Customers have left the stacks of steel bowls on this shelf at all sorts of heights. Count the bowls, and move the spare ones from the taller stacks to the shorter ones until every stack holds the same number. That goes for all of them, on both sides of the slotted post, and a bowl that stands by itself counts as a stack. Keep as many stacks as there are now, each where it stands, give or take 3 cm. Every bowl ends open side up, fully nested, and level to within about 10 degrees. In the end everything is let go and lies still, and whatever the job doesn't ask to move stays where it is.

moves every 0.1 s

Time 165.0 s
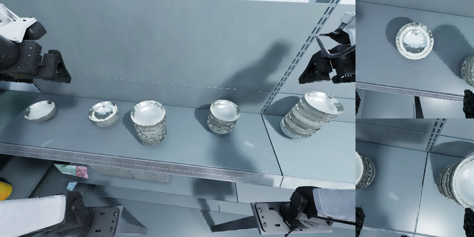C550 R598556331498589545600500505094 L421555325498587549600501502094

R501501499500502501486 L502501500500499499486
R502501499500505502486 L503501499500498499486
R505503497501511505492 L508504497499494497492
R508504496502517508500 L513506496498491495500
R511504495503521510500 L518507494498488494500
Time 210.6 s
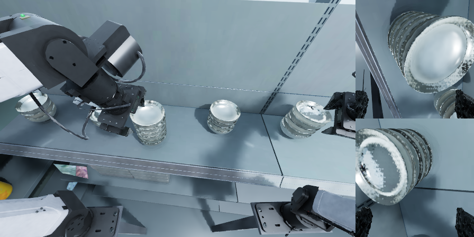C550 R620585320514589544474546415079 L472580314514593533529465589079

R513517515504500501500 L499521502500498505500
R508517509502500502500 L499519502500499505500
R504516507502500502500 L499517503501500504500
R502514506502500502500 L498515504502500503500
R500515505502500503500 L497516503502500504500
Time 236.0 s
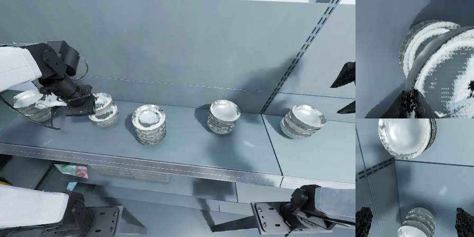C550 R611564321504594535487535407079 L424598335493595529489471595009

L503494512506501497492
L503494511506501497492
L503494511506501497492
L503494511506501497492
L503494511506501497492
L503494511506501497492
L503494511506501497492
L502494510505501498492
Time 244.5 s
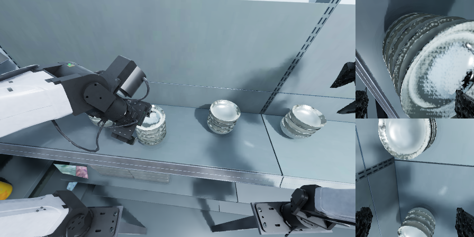C550 R611564321504594535487535407079 L473597318516593533538463585079

L495507498498498504500
L496505498498498503500
L497503497
L498502497
L498501497
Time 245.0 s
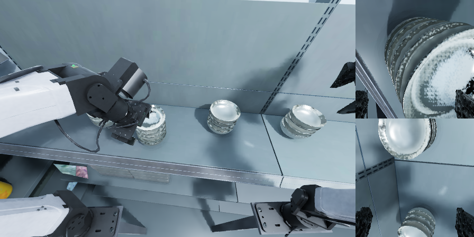C550 R611564321504594535487535407079 L472598318514593533537464586079

L498501497
L498503497499500502463
L499506496499500502463
L499505496499500501460
L500504497499500501460
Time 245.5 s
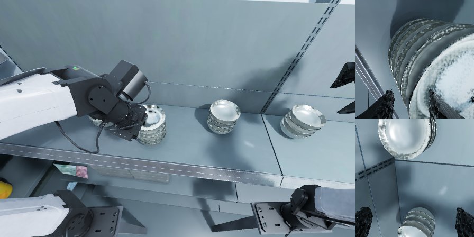C550 R611564321504594535487535407079 L471599317513594532537466586022

L501500499500500500467
L501500499500500500489
L501500499500500500492
L501500499500500500492
L501500499500500500492
L501493499
L501486499
L498468500
L496450501500499500492
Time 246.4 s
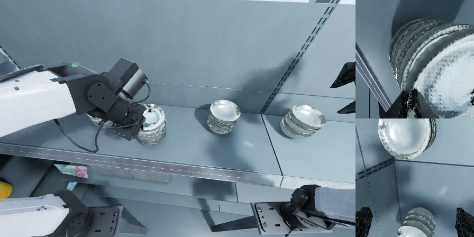C550 R611564321504594535487535407079 L471596318513594532537466586009

L484447508501495500492
L470456510499491500492
L457477510496488502492
L454488508495488502492
L461492507496491501492
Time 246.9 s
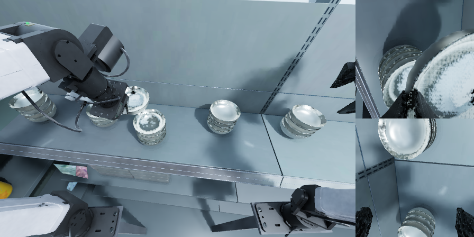C550 R611564321504594535487535407079 L458585324507594535522465591009

L464491510498492500492
L466490513499492499492
L468490514500493498492
L468491515501493498492
L467492516501492498492
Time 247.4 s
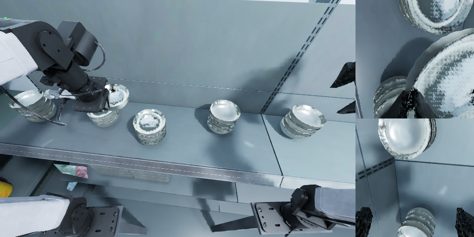C550 R611564321504594535487535407079 L442586329500595532507468594009

L469492518502493498492
L470492520503493498492
L474493520504494498492
L477491521505495498492
L482490521506496498492
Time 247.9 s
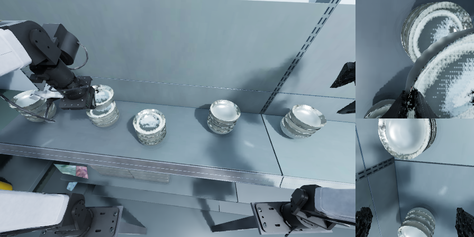C550 R611564321504594535487535407079 L429589333495596529494471596009

L490488519507498498492
L494491516507500498492
L496493515506501498492
L496497513506500498492
L497499512505500498492
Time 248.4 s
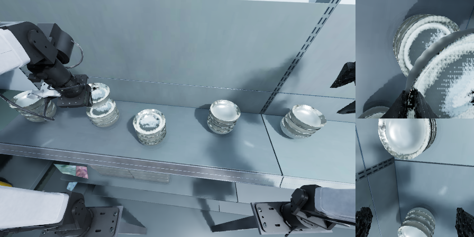C550 R611564321504594535487535407079 L426589336494595531490468594009

L497501510504501498492
L497503508503500498492
L497505507502500498492
L498505507502501498492
L499502507503501498492
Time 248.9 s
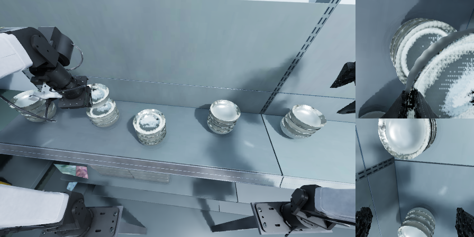C550 R611564321504594535487535407079 L424591337493595532489468594009

L500499506503501498492
L501497506503502498492
L502496505503502498492
L502497505502502498492
L501497505502502498492
L501497505502502498492
L502496504502502498492
L502496504503502498492
L502496504503502498492
L502496504503502498492
L502496504503502498492
L502495504503502498492
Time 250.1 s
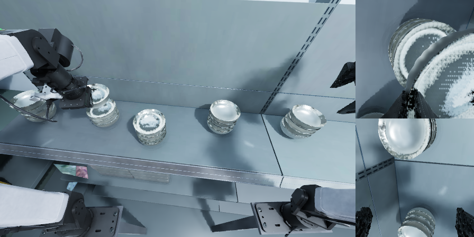C550 R611564321504594535487535407079 L424592338494594532489467594009

L501496504502501498492
L501496503
L501496503
L501496503
L501496503
L500496503
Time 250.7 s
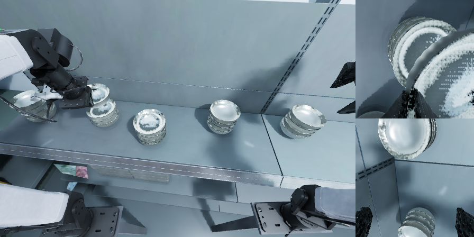C550 R611564321504594535487535407079 L424592338495594532488467594009

L500496503
L500496503
L500496503
L500496503
L500496503
L500496503
L499504504
L499512505
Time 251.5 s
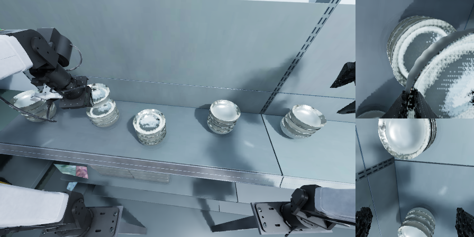C550 R611564321504594535487535407079 L424592338496594534489466593009

L499522504
L499533501
L500533500
L500527502
L500518503
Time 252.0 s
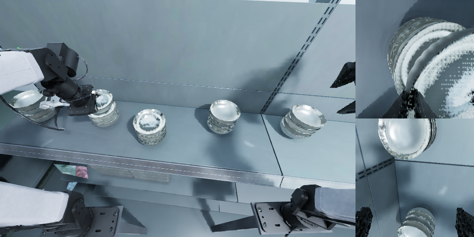C550 R611564321504594535487535407079 L424601339496594533489466593009

L500513502
L500509500500500500529
L500509498499500500529
L500509496498500500521
L500510494
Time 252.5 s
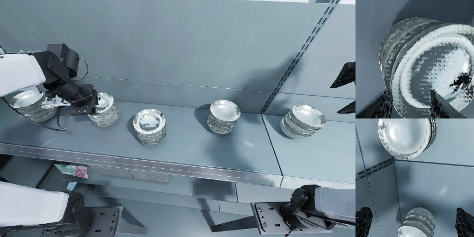C550 R611564321504594535487535407079 L424601341495593537489463592036

L500510493496500500500
L500511492496500500500
L501505490496500500540
L501500487496500500540
L502486479496500500525
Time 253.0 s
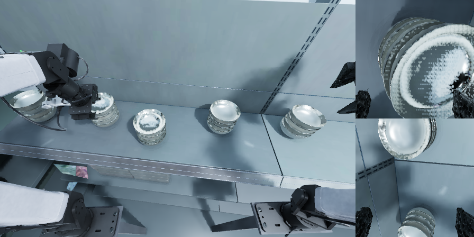C550 R611564321504594535487535407079 L424601341495593537489463592075

L503472471496500500505
L504459460497500500500
L505453452
L505460446496500500500
L506470445493500499500
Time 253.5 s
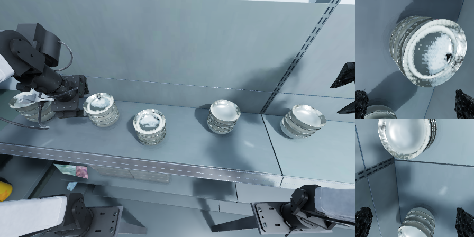C550 R611564321504594535487535407079 L425585332495591541489459590079

L505485457492500499500
L503495469492500499500
L502501477493500499500
L502501483494500500500
L502500485496500500500
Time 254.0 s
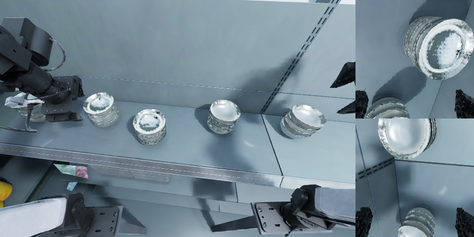C550 R611564321504594535487535407079 L425583326495592538489462592079

L502500486496500500500
L502499487496500500500
L502499487496500500500
L502499487496500500500
L502499487496500500500
L502499487497500500500
L501499489
L501498490
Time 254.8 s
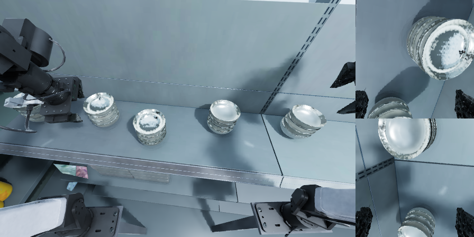C550 R611564321504594535487535407079 L425583325495593536489463592079

L501499490
L501499491
L501499491
L501499491
L501499491
L501499491
L501499491
L500499491
L500500494
L500501496
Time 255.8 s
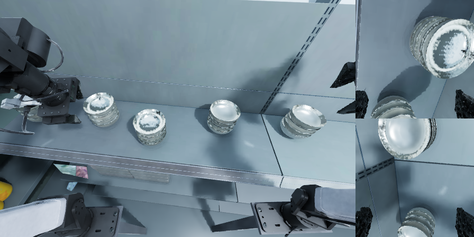C550 R611564321504594535487535407079 L426582323495593536489464593079

L500501498
L500501498
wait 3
L494499498
L489498498
L476494496
L466490495
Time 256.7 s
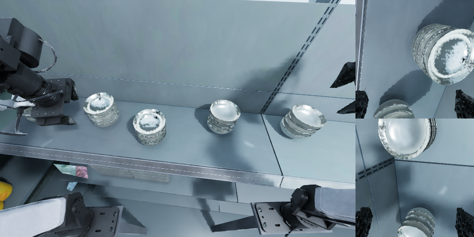C550 R611564321504594535487535407079 L422582322494594535487465593079

L472491496
L473493496499505499500
L472495496498506498500
L471495497498505498500
L471497498498506498500
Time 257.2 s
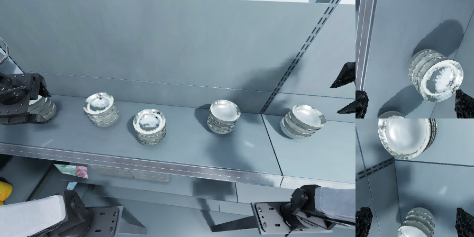C550 R611564321504594535487535407079 L406577318491593536485463592079

L475499498498507498500
L475499499498506498500
L480500500498505498500
L484500501498505498500
L487501501499505497500
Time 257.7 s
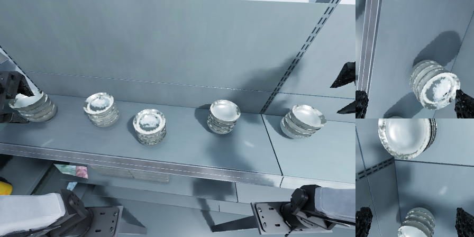C550 R611564321504594535487535407079 L396574316492593535487464592079

L488502501499504497500
L490503502499503497500
L492503503499503497500
L492503503499503497500
L491503503499502497500
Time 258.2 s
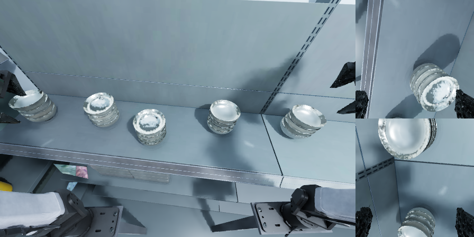C550 R611564321504594535487535407079 L393573315492593535489464593079

L491503503499502498500
L494504503499502498500
L496505504499502497500
L498505504499501497500
L498505504499501497500
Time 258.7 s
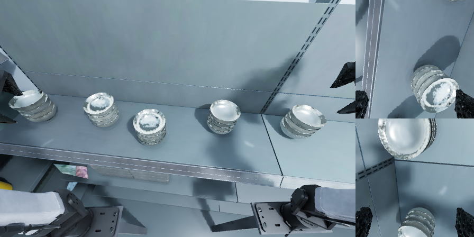C550 R611564321504594535487535407079 L391573315493593535489465593079

L498505504
L498505504
L498505505
L498505505
L498505505
L498505505
L498505505
L498505504
L499503502
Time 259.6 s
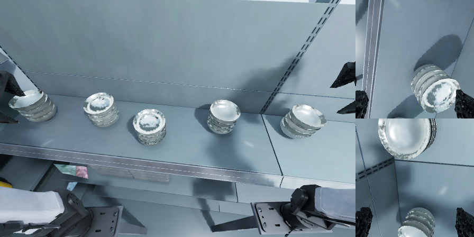C550 R611564321504594535487535407079 L391574316495594534489466593079

hold
hold
hold
hold
hold
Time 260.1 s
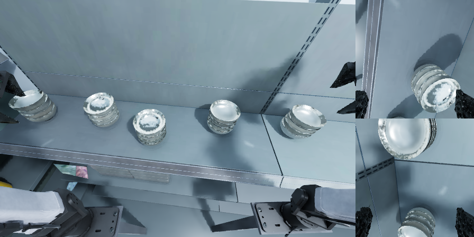C550 R611564321504594535487535407079 L391574316495594534489466593079

hold
hold
hold
hold
hold
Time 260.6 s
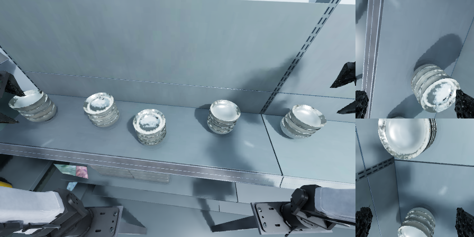C550 R611564321504594535487535407079 L391574316495594534489466593079

hold
hold
hold
hold
hold
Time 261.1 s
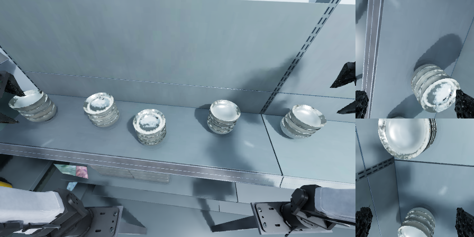C550 R611564321504594535487535407079 L391574316495594534489466593079

done
